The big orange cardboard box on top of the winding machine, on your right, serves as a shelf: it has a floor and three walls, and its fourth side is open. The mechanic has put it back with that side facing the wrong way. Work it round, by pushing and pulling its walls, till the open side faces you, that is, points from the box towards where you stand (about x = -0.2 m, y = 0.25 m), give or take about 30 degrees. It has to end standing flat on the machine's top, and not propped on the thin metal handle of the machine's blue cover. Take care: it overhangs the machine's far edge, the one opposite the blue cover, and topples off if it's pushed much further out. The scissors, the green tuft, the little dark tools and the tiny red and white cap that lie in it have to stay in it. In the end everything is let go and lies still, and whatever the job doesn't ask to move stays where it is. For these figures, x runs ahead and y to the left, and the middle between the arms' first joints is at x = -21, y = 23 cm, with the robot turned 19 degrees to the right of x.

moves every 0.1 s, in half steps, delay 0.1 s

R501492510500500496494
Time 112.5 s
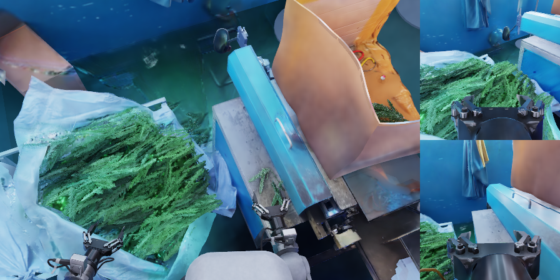C565 R552806347483529594599502517088e586779189 L419803312515559580598503479088e431756164

R499486520499498490494
R497462546503496478476
R496450566502496468480e545538588
R495438578504496464466e550542609
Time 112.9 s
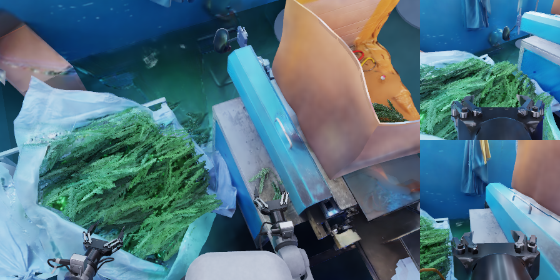C565 R552804353486532594598491518072e588782196 L419803312515559580598503479088e431756164

R495438580504494464476
R497444580504494464465
R499448582504496462476
R501462582502496462474
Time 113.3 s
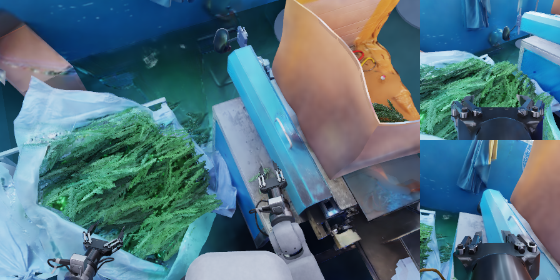C565 R552793369492533594591465521033e600787220 L419803312515559580598503479088e431756164

R505468584498496462485e736296773
R513478583493498456489e699262781
R535486590493502446495e631258757
R572494604496506438500e568278708
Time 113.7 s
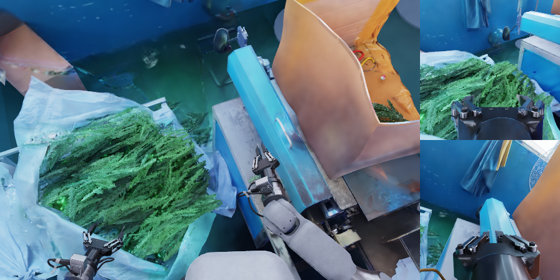C565 R546786383491533594582449526011e623768256 L419803312515559580598503479088e431756164

R577490612501506440500e524304669
R571486618503504444500e492332641
R557484621505500448500e471356620
R545482618505498452492
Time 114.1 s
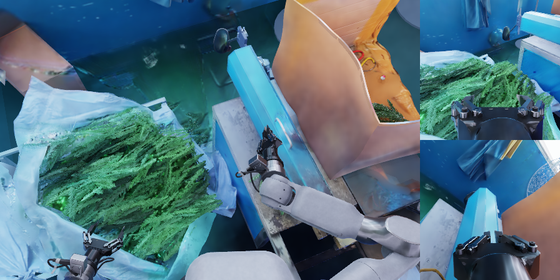C565 R555787401503535594560424526009e628736288 L419803312515559580598503479088e431756164

R534492608502498458492
R534494608502498462500
R537492612502498462500
R538494608502498464500e433452560
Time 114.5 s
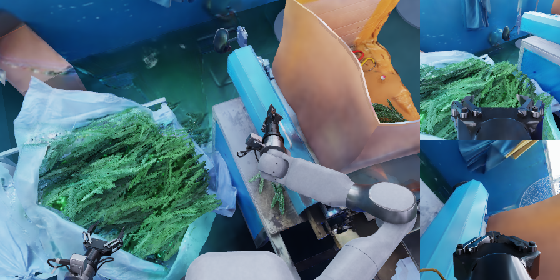C565 R560786423510532594534410527000e618720305 L419803312515559580598503479088e431756164

R536492606504498466500
R533494578502500474500
R523496551501502484500
R511494523502502494500e475480515
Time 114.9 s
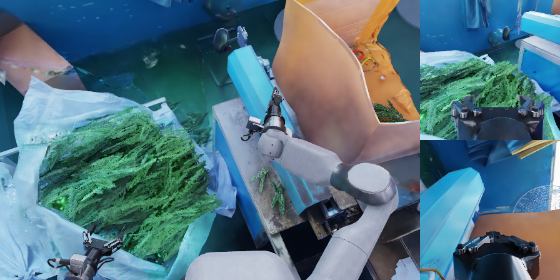C565 R565786440515529595515405527000e606714314 L419803312515559580598503479088e431756164

R504496508e486482509
R502496502
hold
hold
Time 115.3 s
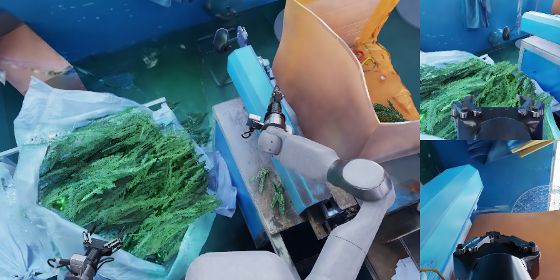C565 R566785442516528595513404526000e604712316 L419803312515559580598503479088e431756164

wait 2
R506498506
R513500509
R525500519
R536502526e486478507
R546500537500504498500e477480513
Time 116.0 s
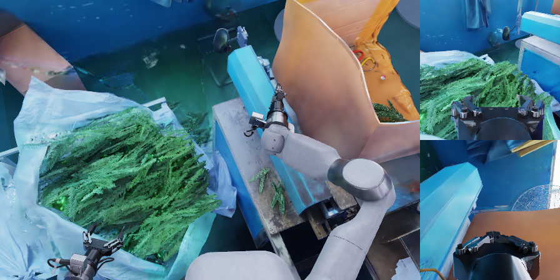C565 R570786445516529594514405527000e602711316 L419803312515559580598503479088e431756164

R549494545500506498500
R549496549500510500500
R551500549502514500500
R555500549502516498500
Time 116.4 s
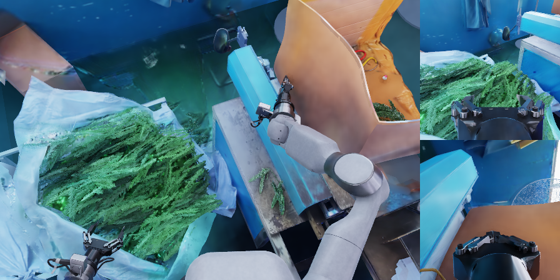C565 R576785454519529594515405526000e598710319 L419803312515559580598503479088e431756164

R557498549500516498500e457514521
R559496549500516500500e455514521
R561494549502516498500
R561496543502516498500
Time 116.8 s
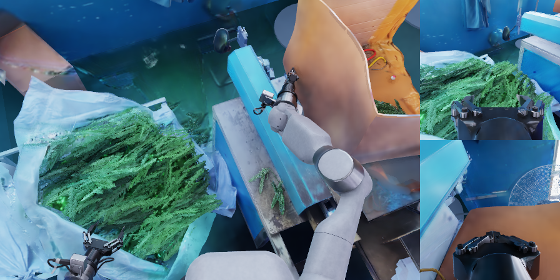C565 R585786463528529592517405525000e589714323 L419803312515559580598503479088e431756164

R554498535500514498500
R546498527500512500500
R533496514502508500500
R529498510502506498500
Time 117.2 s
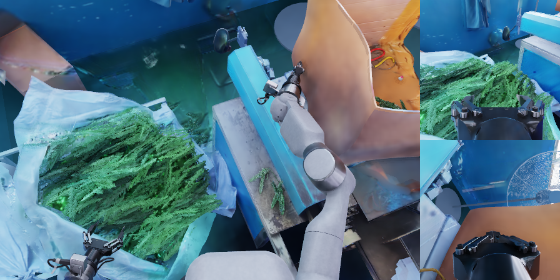C565 R592785470535529589519405523000e582720325 L419803312515559580598503479088e431756164

R527500510500506500500
R527500512500506500500
R525498511500506498500
R523500509500506498500
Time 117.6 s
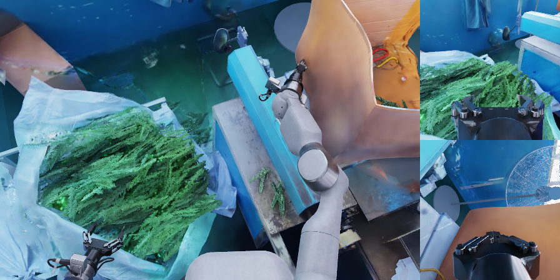C565 R595785473537528588520405522000e579723326 L419803312515559580598503479088e431756164

R520500505
R520500505
R522500507500506500500
R518500503
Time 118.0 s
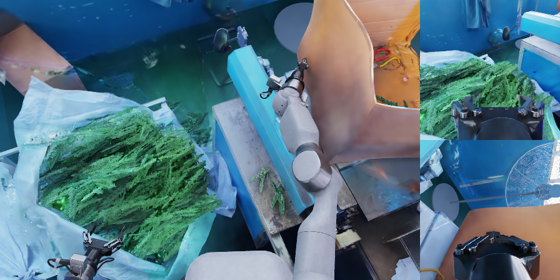C565 R597785474539528588520405522000e576726326 L419803312515559580598503479088e431756164

R514500499
R514500497
R512500497
R512502497
R512502497
R510502497
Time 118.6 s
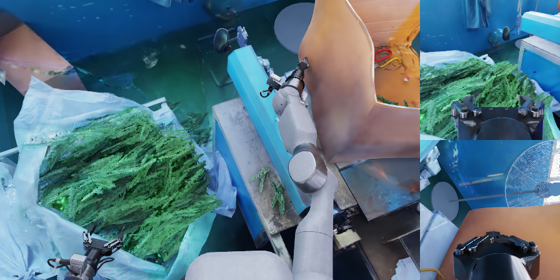C565 R598785475540528587520404522000e574728326 L419803312515559580598503479088e431756164

R506502498
R506502498
R504502500
hold
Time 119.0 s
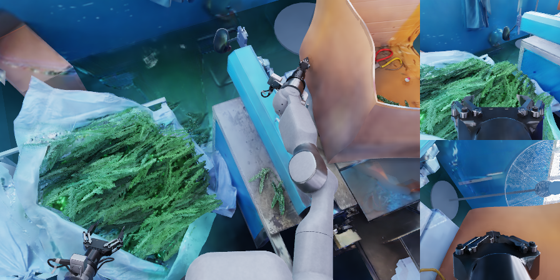C565 R600785474541528587520404522000e574728326 L419803312515559580598503479088e431756164

hold
R496500500
R496500500
R496500500
R496498500
R496498502
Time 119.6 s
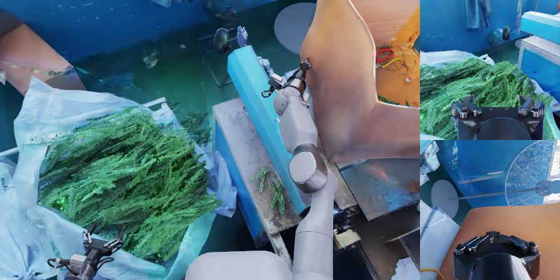C565 R600786474541528587520404522000e574728326 L419803312515559580598503479088e431756164

R496498502
hold
hold
hold
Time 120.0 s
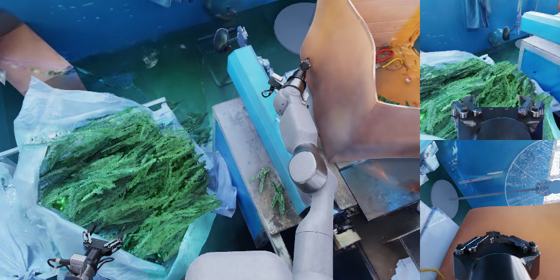C565 R600785474541528587520404522000e575727326 L419803312515559580598503479088e431756164

hold
R491500488500500504500
R485498477502500508500
R473500447503502522500
R459504422506502532500
R457504406506500536500
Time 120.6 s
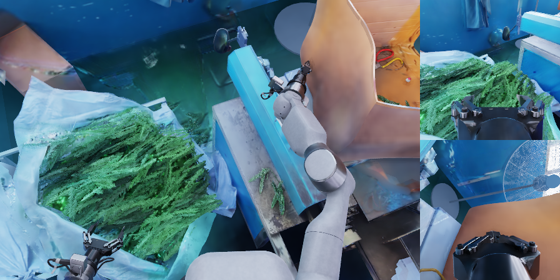C565 R599784467541529587530406517000e586720323 L419803312515559580598503479088e431756164

R458508400504500538500
R472506397506502538500
R478502397508502538500
R482504395506500538500e586484435
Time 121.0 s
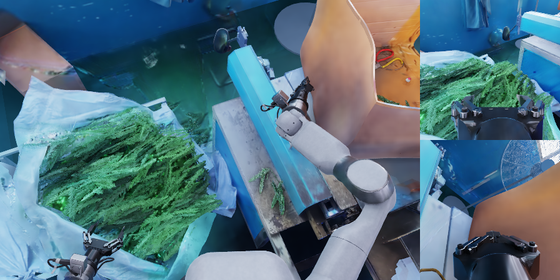C565 R596784447536533587553416510000e608714313 L419803312515559580598503479088e431756164

R486502395506500538500e580488429
R492500394508502534500
R496506392508502534500
R492508392506502534500
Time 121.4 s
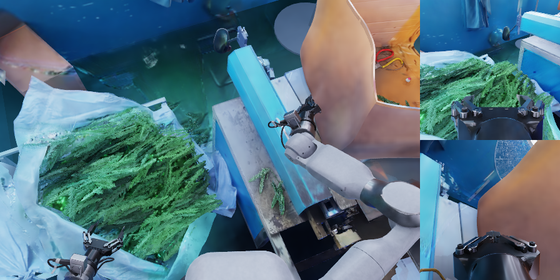C565 R596783427529535589573432503000e624712298 L419803312515559580598503479088e431756164

R496508392506502532500
R496508394506500532500
R500512392506502532500e550520401
R502512392506502532500e544520397
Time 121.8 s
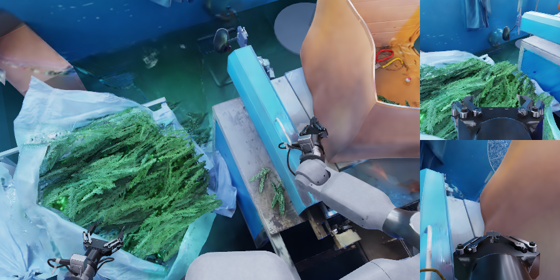C565 R598784405523537590587450498000e636714280 L419803312515559580598503479088e431756164

R502514392506502532500
R506512395508502530500
R508514395506502530500
R516520395504502528500
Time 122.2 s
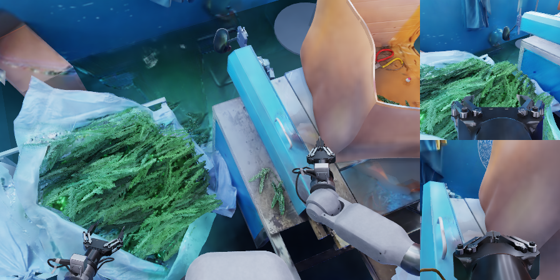C565 R601786382517536592596473493000e644715256 L419803312515559580598503479088e431756164

R522518397505502526500
R541522406503502526500
R557522417503504524500
R581516451503504518500
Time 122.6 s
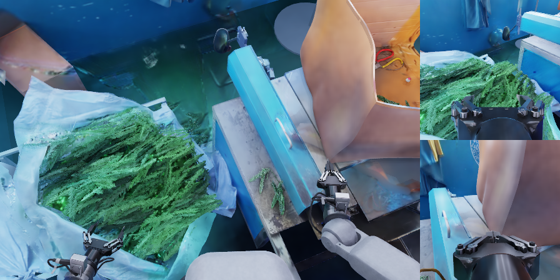C565 R607789365512534593599490491000e645712238 L419803312515559580598503479088e431756164

R591516477501502514500e493470452
R580506497502504508500e495476480
R554506501
R520502503
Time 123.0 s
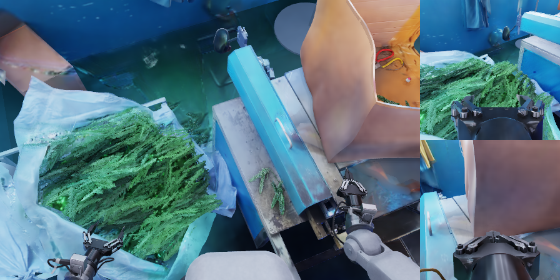C565 R622792361510534593599500490000e644707227 L419803312515559580598503479088e431756164

R512500501
hold
hold
R500502506
R499502514
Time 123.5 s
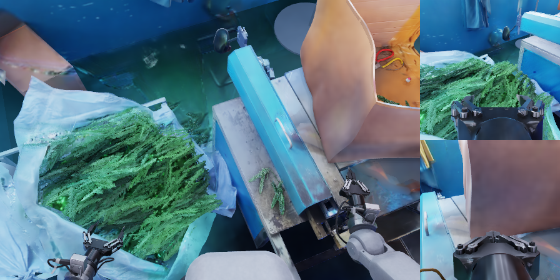C565 R623792361511534593599499489000e644707228 L419803312515559580598503479088e431756164

R494506532
R491508547
R477504555500502500500
R467500556500504500500
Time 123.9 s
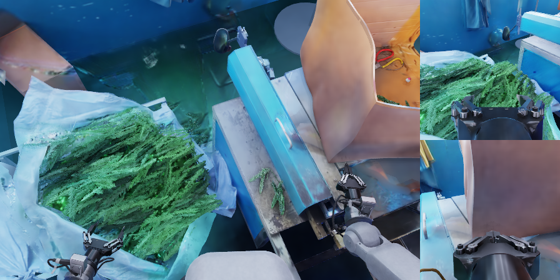C565 R622793368511534593599500488000e645710235 L419803312515559580598503479088e431756164

R453496555502504500500
R447494555502506500500
R445494555502506500500
R445494557502506500500
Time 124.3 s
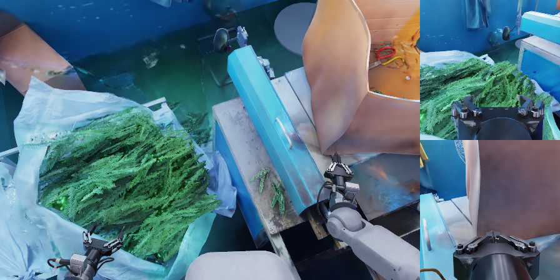C565 R612794379516534593599499483000e645715251 L419803312515559580598503479088e431756164

R449494557500506500500
R451494559500506500500
R453494561502506500500
R455494561502506500500e476538570
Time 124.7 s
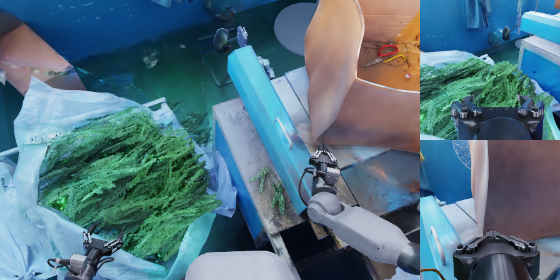C565 R602794390521535591597499478000e641720266 L419803312515559580598503479088e431756164

R457494561502508500500e472540564
R461498558500508500500
R459500560500508500500
R466498562502510500500
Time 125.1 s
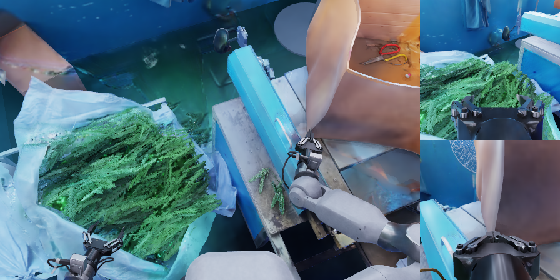C565 R594793401525534590596500473000e636726279 L419803312515559580598503479088e431756164

R462496564502508500500
R468496564500508498500
R470496566500508498500
R470496566502510500500e451534551
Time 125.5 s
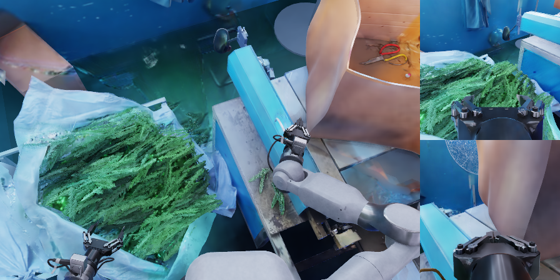C565 R586794413531534589595499468000e627731292 L419803312515559580598503479088e431756164

R486496539502506500500e471526526
R490502533500506500500
R490504537498506500500
R478498541500504500500
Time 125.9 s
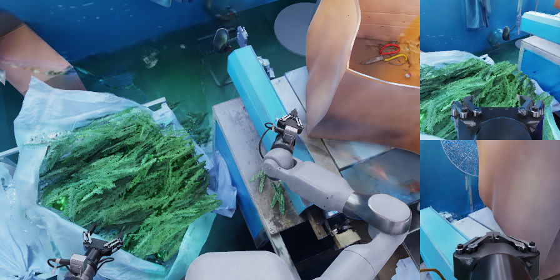C565 R581794423535534587593500463000e619735300 L419803312515559580598503479088e431756164

R494494526
R497498520500504500500
R495498520
R491496523500502500500
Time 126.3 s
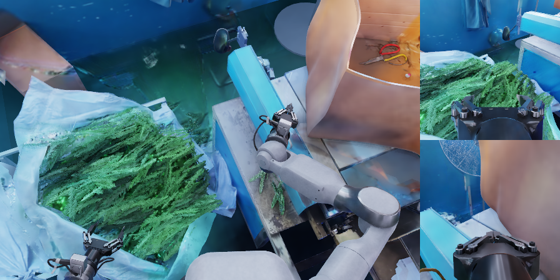C565 R580793427537534587592500461000e615736304 L419803312515559580598503479088e431756164

R495498518
R495498516500502500500
R497498514e486512507
R495496514500502500500e486512507
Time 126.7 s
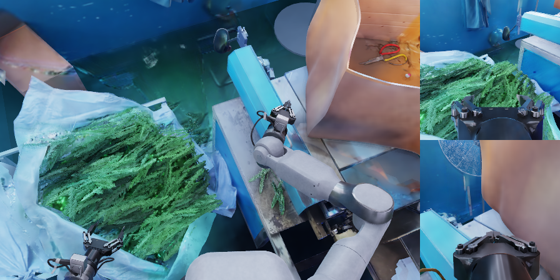C565 R578793431538534586592500460000e612737306 L419803312515559580598503479088e431756164

R495502512
R495502510500502500500
R500500504
hold
